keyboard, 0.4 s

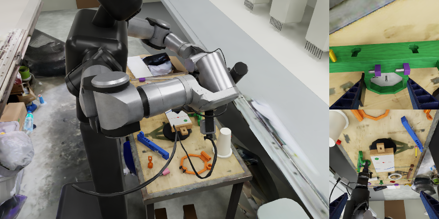R 94 597 758, -10 84 54, -98 0 -18, 102. L 139 880 1121, 0 100 0, -13 0 -99, 61. Camera 905, 0 62 79, 100 0 0

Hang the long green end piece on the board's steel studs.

R> f11 w7 x40 L> a1 r13 x40
